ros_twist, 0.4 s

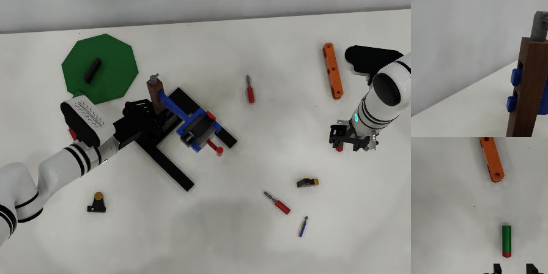R 368 -307 67, 0 -1 -100, -25 -97 1, 33. L 470 54 79, 57 -66 -49, -76 -65 0, 20. Camera 111 -3 1038, 29 -3 -96, -9 -100 0

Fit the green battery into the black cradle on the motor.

right_twist: {linear: {x: 0.041, y: -0.013, z: -0.066}, angular: {x: 0.00, y: 0.00, z: 0.00}}
right_gripper: {position: 0.033}
left_twist: {linear: {x: 0.000, y: 0.000, z: 0.000}, angular: {x: 0.00, y: 0.00, z: 0.00}}
left_gripper: {position: 0.000}
